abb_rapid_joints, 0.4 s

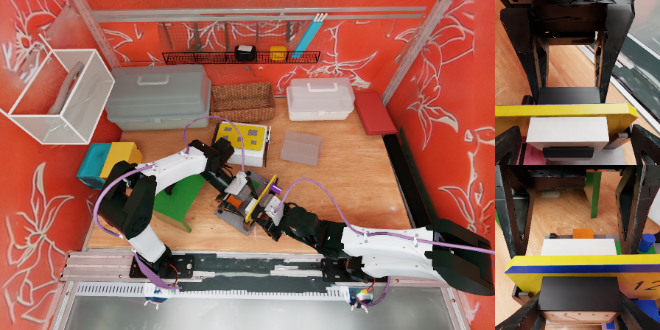R joints 69 65 18 20 11 5, 148 -5 103, 49 76 -44, 84 -54 0, 46. L joints -33 98 63 -56 58 91, 166 30 119, -47 -71 -52, -84 55 1, 75. Camera -117 12 845, 51 3 -86, 2 -100 -2
T_ROB_R: MoveAbsJ [68.6,64.6,17.9,20.4,10.8,5.2], vmax, fine, tool0;
T_ROB_R: g_MoveTo 45.6;
T_ROB_L: MoveAbsJ [-33.0,97.9,62.8,-56.4,58.2,91.3], vmax, fine, tool0;
T_ROB_L: g_MoveTo 75.0;

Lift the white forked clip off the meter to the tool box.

T_ROB_R: MoveAbsJ [68.4,64.4,17.7,20.0,10.3,4.8], vmax, fine, tool0;
T_ROB_R: g_MoveTo 0.2;
T_ROB_L: MoveAbsJ [-32.9,98.1,63.7,-56.6,58.4,91.6], vmax, fine, tool0;
T_ROB_L: g_MoveTo 75.8;
